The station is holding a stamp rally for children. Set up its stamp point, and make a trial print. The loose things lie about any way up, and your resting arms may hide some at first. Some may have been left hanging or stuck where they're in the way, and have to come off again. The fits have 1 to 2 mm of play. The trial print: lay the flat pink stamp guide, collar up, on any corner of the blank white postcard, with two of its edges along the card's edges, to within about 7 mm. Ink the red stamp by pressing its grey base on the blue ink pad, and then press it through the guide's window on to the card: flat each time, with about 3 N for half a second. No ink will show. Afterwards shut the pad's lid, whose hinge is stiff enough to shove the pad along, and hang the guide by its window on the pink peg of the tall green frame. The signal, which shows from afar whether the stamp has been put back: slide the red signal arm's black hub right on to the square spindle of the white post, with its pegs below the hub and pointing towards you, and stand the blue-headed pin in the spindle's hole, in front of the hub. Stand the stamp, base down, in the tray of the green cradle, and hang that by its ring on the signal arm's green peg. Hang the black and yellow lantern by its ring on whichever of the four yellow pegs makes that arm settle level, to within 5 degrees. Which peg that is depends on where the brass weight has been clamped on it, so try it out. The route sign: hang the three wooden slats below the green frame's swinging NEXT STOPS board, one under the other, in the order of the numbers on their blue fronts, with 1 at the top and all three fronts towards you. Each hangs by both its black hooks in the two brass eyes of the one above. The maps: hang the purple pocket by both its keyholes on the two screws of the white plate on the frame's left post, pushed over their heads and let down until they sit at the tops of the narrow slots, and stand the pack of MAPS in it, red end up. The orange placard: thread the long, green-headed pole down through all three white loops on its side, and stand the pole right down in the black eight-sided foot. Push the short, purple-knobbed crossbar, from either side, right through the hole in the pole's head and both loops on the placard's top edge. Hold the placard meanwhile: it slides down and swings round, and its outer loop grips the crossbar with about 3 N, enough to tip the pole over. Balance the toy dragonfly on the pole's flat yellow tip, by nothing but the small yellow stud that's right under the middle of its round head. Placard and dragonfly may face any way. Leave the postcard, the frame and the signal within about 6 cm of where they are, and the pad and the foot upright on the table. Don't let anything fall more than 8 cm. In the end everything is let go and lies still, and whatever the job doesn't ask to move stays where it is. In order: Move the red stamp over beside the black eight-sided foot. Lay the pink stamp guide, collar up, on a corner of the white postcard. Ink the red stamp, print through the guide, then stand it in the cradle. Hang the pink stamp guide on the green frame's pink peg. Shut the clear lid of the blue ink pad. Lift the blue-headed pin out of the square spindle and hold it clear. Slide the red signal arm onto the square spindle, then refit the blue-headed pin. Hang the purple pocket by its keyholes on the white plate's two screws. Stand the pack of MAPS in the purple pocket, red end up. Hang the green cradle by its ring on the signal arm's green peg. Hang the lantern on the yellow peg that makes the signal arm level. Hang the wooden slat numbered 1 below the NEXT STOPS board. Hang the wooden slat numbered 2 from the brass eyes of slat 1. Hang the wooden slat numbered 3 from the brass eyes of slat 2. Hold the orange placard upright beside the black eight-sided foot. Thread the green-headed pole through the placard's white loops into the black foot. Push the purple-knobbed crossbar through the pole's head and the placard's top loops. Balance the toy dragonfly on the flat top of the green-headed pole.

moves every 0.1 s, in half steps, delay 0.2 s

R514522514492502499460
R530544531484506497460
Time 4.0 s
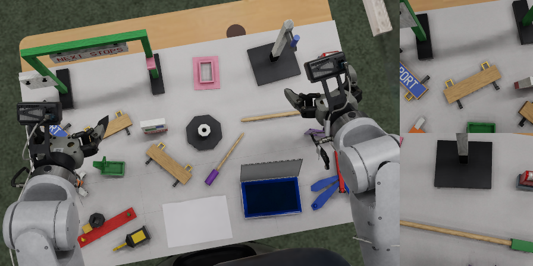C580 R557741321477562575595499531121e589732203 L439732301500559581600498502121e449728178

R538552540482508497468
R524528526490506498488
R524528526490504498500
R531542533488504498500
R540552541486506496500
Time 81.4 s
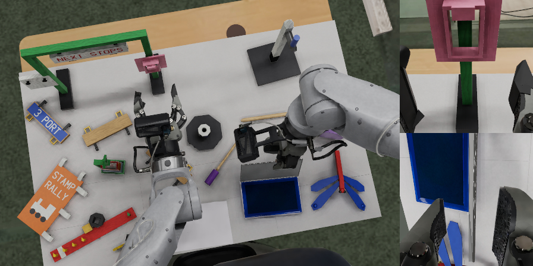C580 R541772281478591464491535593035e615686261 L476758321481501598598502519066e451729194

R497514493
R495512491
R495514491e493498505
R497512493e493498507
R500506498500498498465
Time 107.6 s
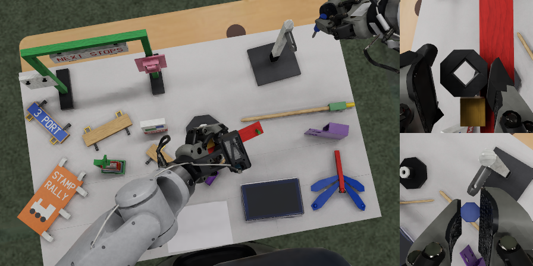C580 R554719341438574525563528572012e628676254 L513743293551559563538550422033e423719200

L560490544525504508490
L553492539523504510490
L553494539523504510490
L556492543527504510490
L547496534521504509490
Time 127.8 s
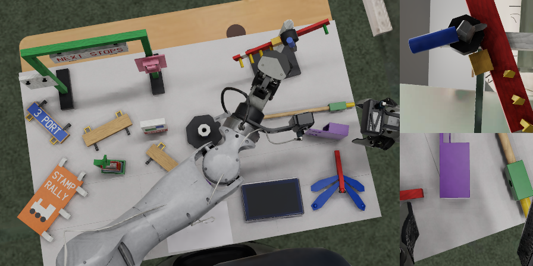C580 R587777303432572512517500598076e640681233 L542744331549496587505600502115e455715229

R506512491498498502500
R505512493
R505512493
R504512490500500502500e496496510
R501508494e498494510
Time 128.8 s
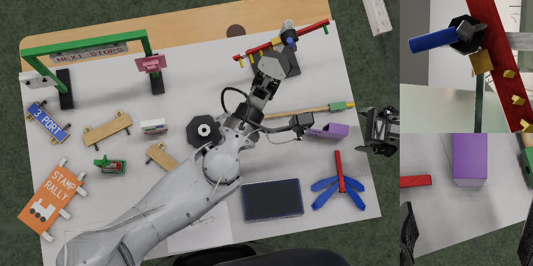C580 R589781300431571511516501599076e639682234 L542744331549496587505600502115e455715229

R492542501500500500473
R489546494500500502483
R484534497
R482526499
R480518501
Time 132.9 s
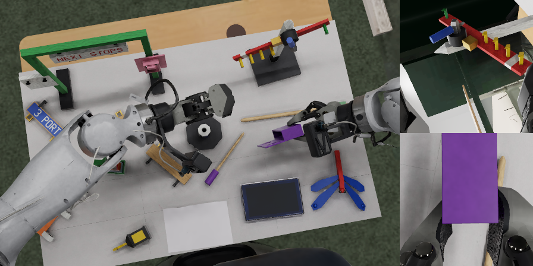C580 R547769298422561489469476592026e630687246 L512739307591529531468594506079e410692228

R434464498511478508490 L463492476500522512500
R436464498509478506490 L463492480500520512500
R433464500509478506490 L462492482498520512500
R431464499511478506490 L463492480498520512500
R434466498511478506490 L464492482500518510500
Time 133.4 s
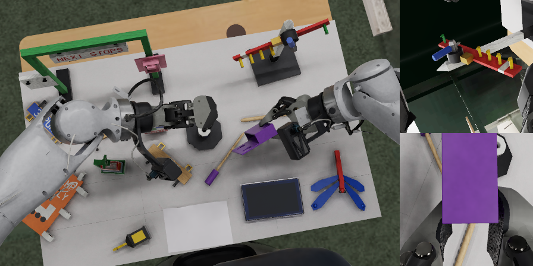C580 R531761297421558480454466582026e623687254 L503736299591539512460591512079e406686229

R436464498511478508490 L467492481500520512500
R433464500511476508490 L467492481500522514500
R441470499509478506490e457482540 L472492485500520510500
R445470499509480506490e456478538 L476494486498520510500
R453474501512480504490 L480496487498520512500
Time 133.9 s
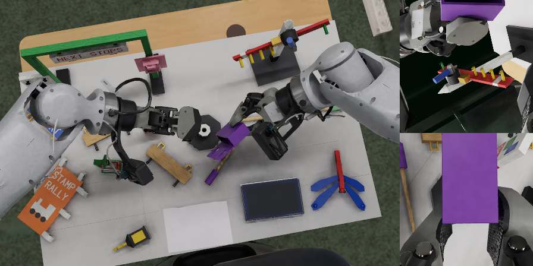C580 R516754296423557470442457569026e615687261 L495735294588548496454587518079e405681231

R457476501510482504490 L489492490501518508500
R468484499506486503490 L495494491501514506500
R474486500506488503490 L501498494500506502500
R478488501506488503490 L506498499
R480488501506490503490 L506500499
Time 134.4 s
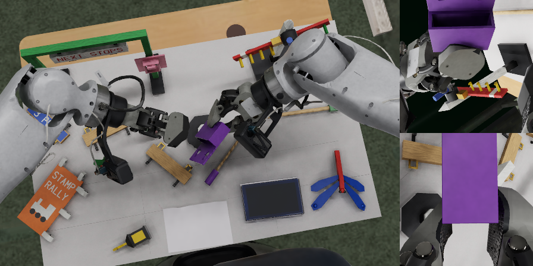C580 R504748296426556462433450555026e605683268 L489734291582555483449583525079e406677233

R486490502504492503490 L506500499
R488492500504492503490 L509498497
R488492500504494501490 L509498497
R486492500504494501490e484484510 L506500499
R488492500504494503490e484484512 L504500499
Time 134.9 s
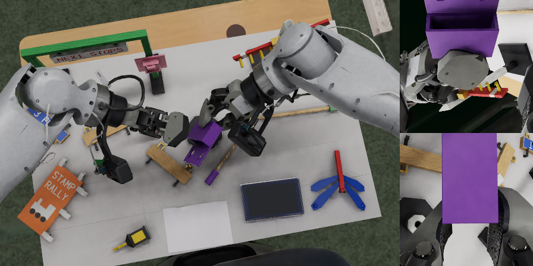C580 R500746296428556458430446548026e600682271 L489734291582555483450583525079e406677234

R494494501
hold
hold
hold
hold
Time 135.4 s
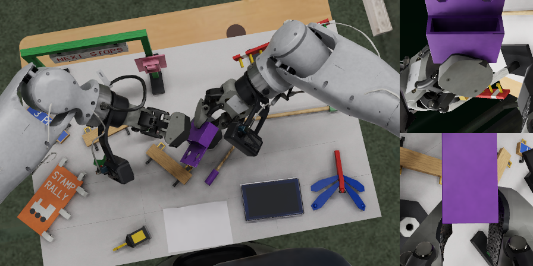C580 R498745295429556457429445544026e598680272 L490734291582555482450583525079e406677234

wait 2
L509506497
L517512497
L521516493500502500500
L523516494500504498500
L523518494
L519518495
L515514496
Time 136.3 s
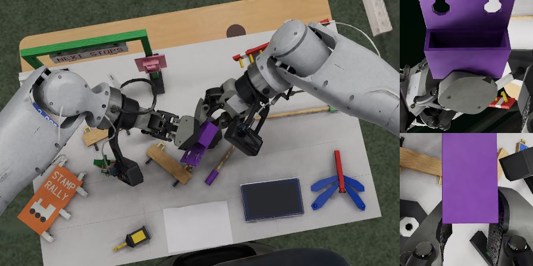C580 R498744295429556457430445544026e598680272 L494736290582554481451583526079e408679235

L512510498
L512510498
L511510498
L507508497
L507506497
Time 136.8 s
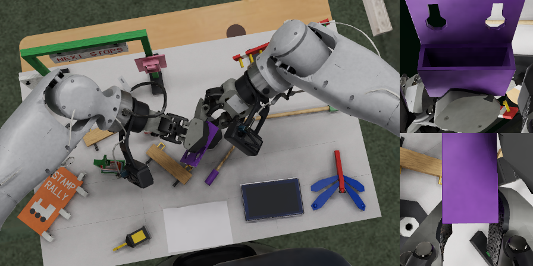C580 R498744295429556457430445544026e598680272 L499739289582553481452584526079e410681236

L509508497
L509506497
L502504498
hold
hold
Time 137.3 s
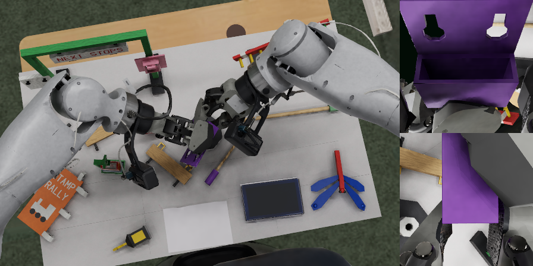C580 R498744295429556457430445544026e598680272 L500740288582553481452584526079e411682236

hold
L500500500500500500466
L500500500500500500466
L500498500500500500476
L500498500500500500476
L500498500500500500476
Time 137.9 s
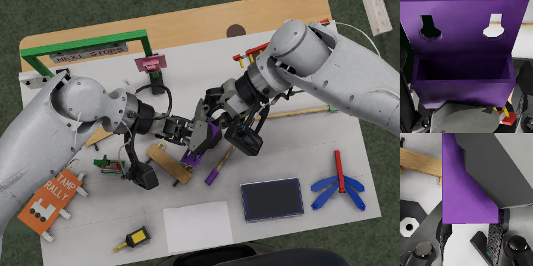C580 R498744295429556457429445544026e598680272 L500741288582554481451583526070e411682236

hold
R500500500500500500514
R500500500500500500512
R507496505500500500509
R513490508
R524484514
R531480519
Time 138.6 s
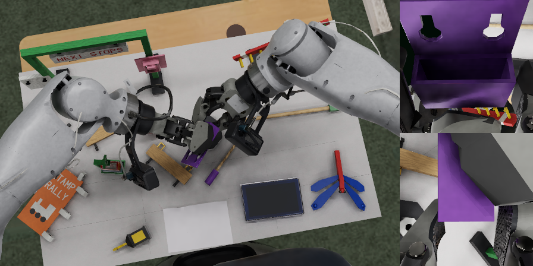C580 R499744296429556457430445544037e599680272 L501740288582554481452584526070e411682236

R539474524
R544470527
R529482519
R513496510
R504502501
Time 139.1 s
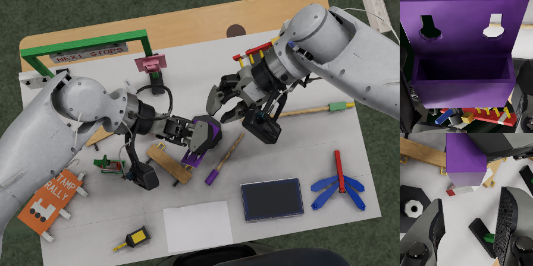C580 R506737300429556457430444544037e602676272 L501740288582554481452584526070e411682236

R504502499
R504502499
R502502498
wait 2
R502500500500500500540 L477482504
R500500500500500500540 L454462511
R498500502500500500540 L440452519
R498500502500500500540 L464470512
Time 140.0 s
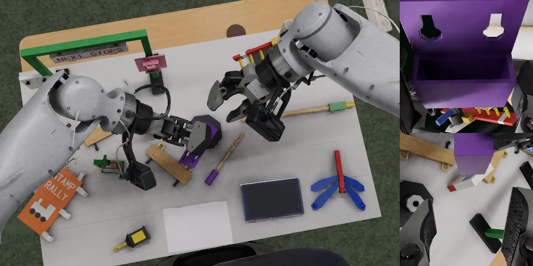C580 R507737301429556457430445544059e602676272 L498739288582554480451584526069e410681236

R504492501491506503534 L458478510
R508484501483514505519 L442476507498498498490
R514486504481516505505 L435474514
R512484504477520506500 L449482512493484491490
R510480504472524508500 L464486510487474482490
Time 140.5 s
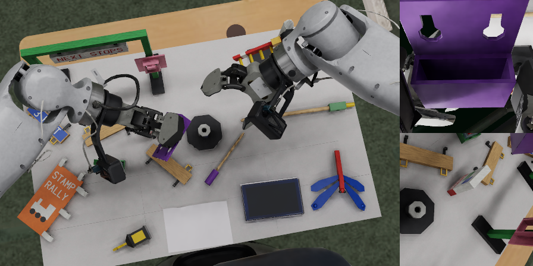C580 R508735301425551457434447553114e604676271 L486731290582553480452584525069e405677233

R508482503470524507500e524504488 L463496504483472481490
R506484503470524507500e520502489 L465498505483472481490e475502466
R502488502470524507500 L463498504483472479490e477502466
R498488502470524507500 L461500502483472481490
R492490501470524507500 L461502504483472481490
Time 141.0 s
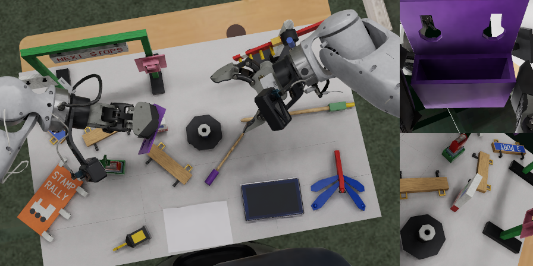C580 R509730302415537462449458575115e609678268 L478727293592539492461592507069e400677227

R488488502470524509500 L463500504483472479490
R484492499470522509500e511500492 L463502504483472479490
R482494499470522507500e511496494 L461504504483472481490
R480498499471522505500 L463506504483472481490
R476496500470524507500 L463506504483472479490
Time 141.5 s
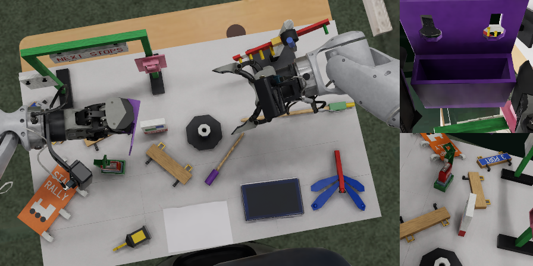C580 R506727303405519476472481594115e614681264 L468726295597520513482597484069e395680217

R470500499470524507500 L461508504483472479490
R468500499470522507500 L461508504483472481490
R464502498470522507500 L461508504483472481490
R462504500470522507500 L463510504483474479490
R456506499468522509500 L463514504483474479490
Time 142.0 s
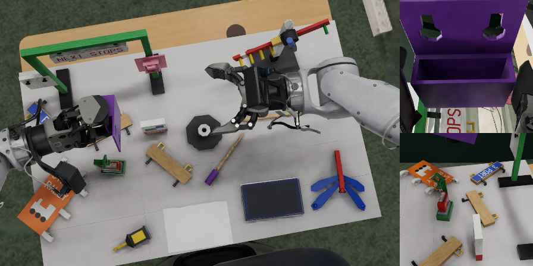C580 R499726305401508494495507600115e616684262 L460727297593505535507594468069e393682209

R452506498470522509500 L461514506483472481490
R448510498470520509500 L461514506483472481490
R447510500470520509500 L463514506483472481490
R443512501470522507500 L463518506483472479490
R441514501468522509500 L461518506483474479490
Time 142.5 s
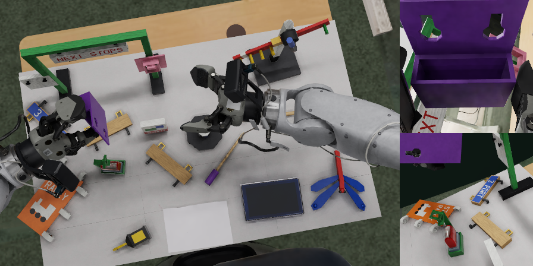C580 R488728307401502515515534593115e612689262 L450729299582496557533585459069e391684202

R437514500468520509500 L463520506483474481490
R437518504470520509500 L462520508483472481490
R434518506470522509500e444552493 L464522509483472479490
R432522509470524509500e439556488 L464524509483474479490
R430524509468522511500 L464524509485474481490
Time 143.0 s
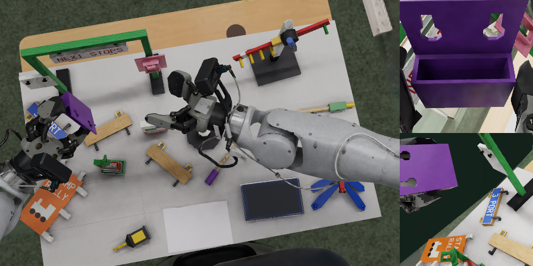C580 R474732310407502536530559575115e602698262 L441734303564492576559569458069e391685197

R429526511468522509500 L466526511485472481490
R429526513470522509500 L470528511483474481490
R429526513472522510500 L474526512483476479490
R452518509483514505500 L487516508492484487490e506516489
R452518509483512507500 L491518507492486487490e508520489
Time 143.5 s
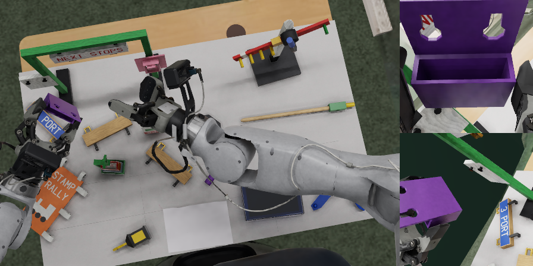C580 R459739315416508554539578549115e585709260 L431740306542496591579552466069e391687195

R446528522476518508500e422528471 L482524511487480482490
R451522513481514505500e433522473 L489520508490484486490
R450524510479514505500 L493520509492484487490
R444530522477518506500 L486526514488480484490
R449524514481514507500 L490522511490484486490
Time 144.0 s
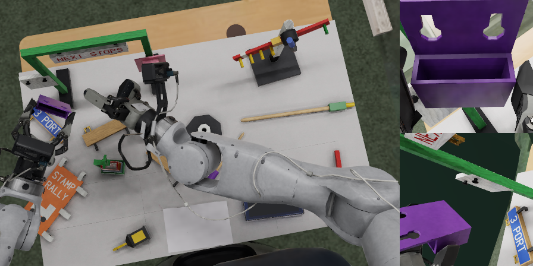C580 R447745319424514563540587529115e569714255 L426745309527500596589539475069e393691193

R471508502491506505500 L488526512488482484490
R490502498 L481534517485476479490
L481538519485474477490
L480540521485474479490
L483542520485476481490
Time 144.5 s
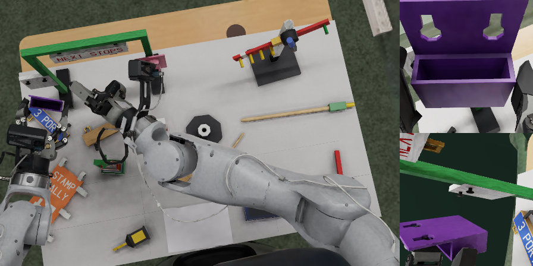C580 R440749321428518567539591517115e558714252 L420752312508509599597523490069e395694194

L487534518489480482490
L490528515490484484490
L497516508495490493490
L499512506497492495490
L499516508495492493490
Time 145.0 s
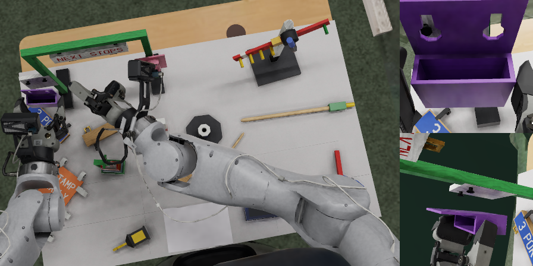C580 R440749321428518567539591517115e557714252 L414761317492520598599508506069e399699196

L497516508495492491490
L499512508495492493490
L499512508495494493490
L501510508497494493490
L499512508497494495490
